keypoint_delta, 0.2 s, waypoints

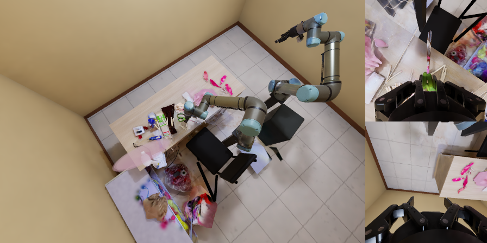R 818 1014 1056, -34 87 36, -72 0 -69, 87. L 48 1364 456, 0 100 -1, -33 -1 -94, 32. Camera 1449, 0 95 30, 100 0 0

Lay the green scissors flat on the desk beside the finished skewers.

R500500500503500503497500497 L491499469515500530485500471
